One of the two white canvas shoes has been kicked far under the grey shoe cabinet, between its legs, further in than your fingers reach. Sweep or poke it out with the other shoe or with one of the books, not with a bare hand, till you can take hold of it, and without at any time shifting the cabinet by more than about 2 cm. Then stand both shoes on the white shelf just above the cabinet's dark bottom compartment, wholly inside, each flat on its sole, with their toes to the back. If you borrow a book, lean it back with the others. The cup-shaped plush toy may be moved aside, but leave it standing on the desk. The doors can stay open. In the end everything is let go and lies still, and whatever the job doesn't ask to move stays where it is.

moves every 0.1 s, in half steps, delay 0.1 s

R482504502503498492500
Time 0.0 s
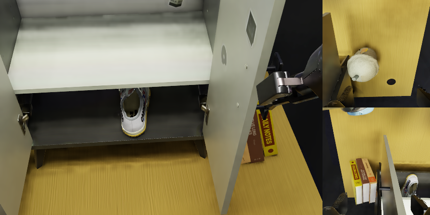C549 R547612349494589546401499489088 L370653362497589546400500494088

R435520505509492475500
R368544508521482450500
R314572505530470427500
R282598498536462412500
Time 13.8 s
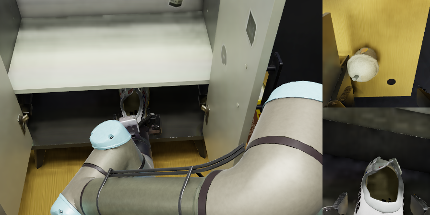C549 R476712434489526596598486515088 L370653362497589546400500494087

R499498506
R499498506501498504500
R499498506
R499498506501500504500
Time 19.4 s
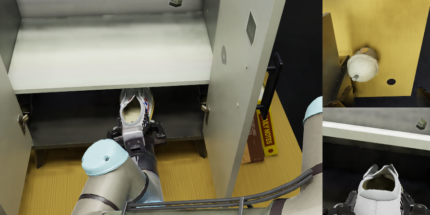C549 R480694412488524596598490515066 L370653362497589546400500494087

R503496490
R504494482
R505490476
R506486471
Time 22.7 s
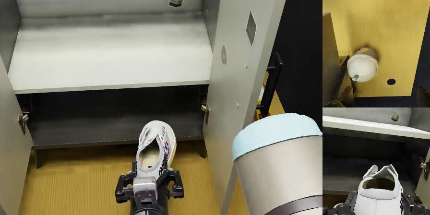C549 R491693378500530595599490503066 L370653362497589546400500494087

R511516477500504500490
R511520479
R511524479502504500490
R513524482
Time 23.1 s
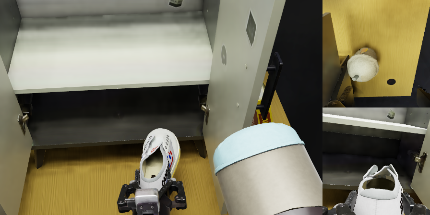C549 R493696373502530596600490501066 L370653362497589546400500494087

R512522484
R510524487
R509528491502502498490
R511532493
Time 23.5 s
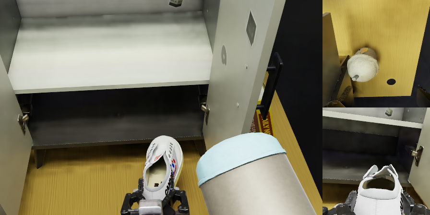C549 R495700371503529596600490500066 L370653362497589546400500494087

R513532494
R511528495
R510528497
R508530499502500498490
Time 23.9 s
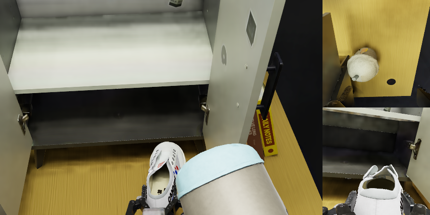C549 R497706370504528596599490499066 L370653362497589546400500494087

R510532499
R510532499
R510528501
R510530501502500500490
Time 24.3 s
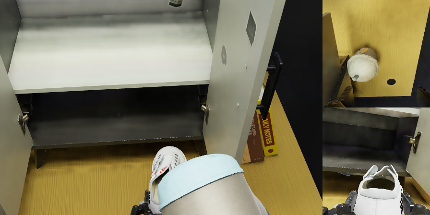C549 R498712369504527596599490499066 L370653362497589546400500494087

R510530501
R510532501
R508532501502498500490
R508530503
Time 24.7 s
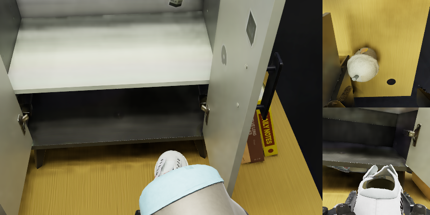C549 R500717370503526596599490499066 L370653362497589546400500494087

R508526503
R508522501
R510522501
R508520501
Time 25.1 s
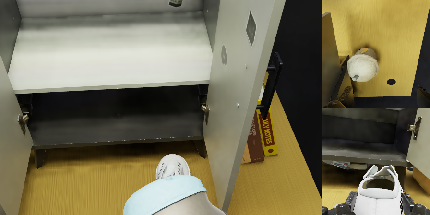C549 R501721370503525597600490500066 L370653362497589546400500494087

R508520501502500498490
R506516501
R506514501
R504512503
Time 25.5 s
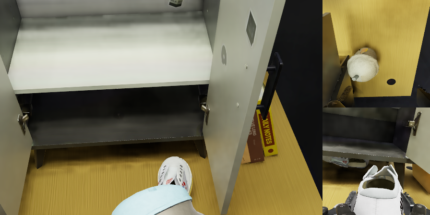C549 R502724370503524597599490500066 L370653362497589546400500494087

R506512501
R504512501
R506510501
R504510501
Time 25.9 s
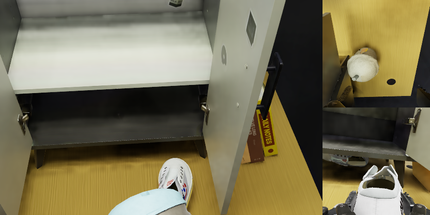C549 R502727370503524597599490500066 L370653362497589546400500494087

R504508501
R504508501
R504508501
R504508501
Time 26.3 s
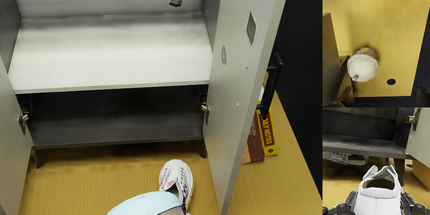C549 R503728370503524597599490500066 L370653362497589546400500494087

R504506501
R504506501
R504506501
R504506501
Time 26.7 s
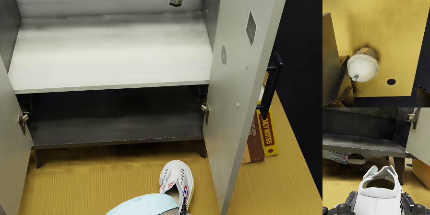C549 R503729370503524597599490500065 L370653362497589546400500494087

R504506501
R504506501
R504506501
R504506501
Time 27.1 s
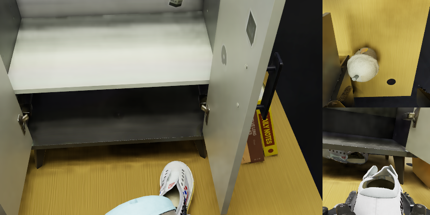C549 R503730370503524597599490500065 L370653362497589546400500494087

R504506501
R502504500
hold
hold
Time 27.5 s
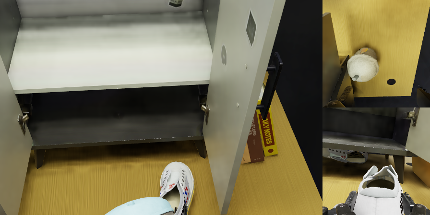C549 R504730370503524597599490500065 L370653362497589546400500494087

hold
R490502503500498500490
R477502505
R469500508500496500490
R475500507
R477500507500496500490
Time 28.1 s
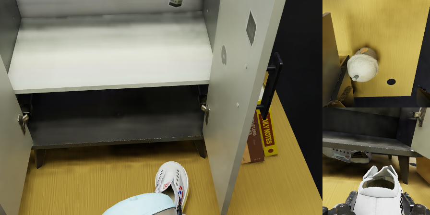C549 R499731371501524597599489502065 L370653362497589546400500494087

R473500506
R469500508502496500490
R467500508
R475500507
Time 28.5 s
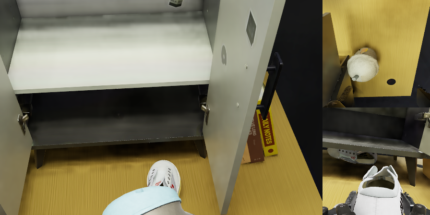C549 R494731372499524597599490504065 L370653362497589546400500494087

R475502507500498500490
R473502508
R468500510500496500490
R468500510
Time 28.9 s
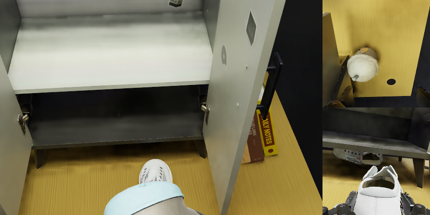C549 R489731373498524597599489505065 L370653362497589546400500494087

R475500507500496500490
R473500506
R473500508502496500490
R468500510
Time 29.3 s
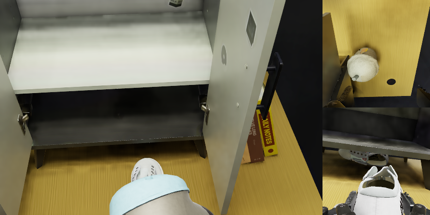C549 R483732375495524597599489507065 L370653362497589546400500494087

R468500510502496502490
R475500509
R474500511500496500490
R474502511
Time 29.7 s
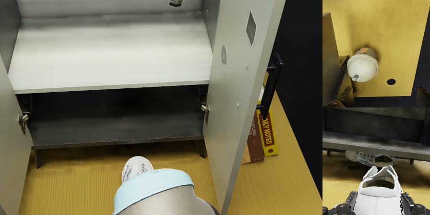C549 R479732376493523597599490509065 L370653362497589546400500494087

R468500512502496500490
R470500512
R474500511
R474502511502498500490
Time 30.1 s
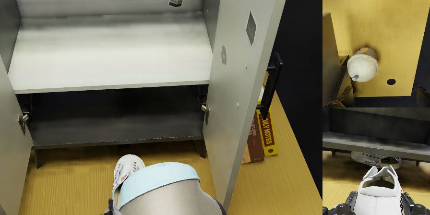C549 R473732378491522597599489511065 L370653362497589546400500494087

R474502513502496500490
R472504514
R472500514502496502490
R474502511
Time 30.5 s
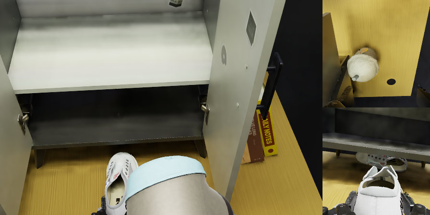C549 R468733380489521597599490513065 L370653362497589546400500494087

R478502515502496500490
R477504517
R475506521502496500490
R473504520
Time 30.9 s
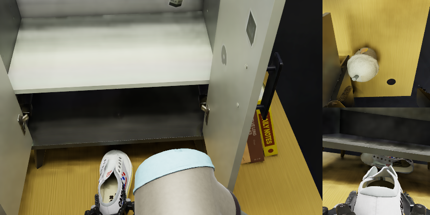C549 R463734383487520597598490516065 L370653362497589546400500494087

R479502517504498501490
R481504520
R481506522504498501490
R480508526
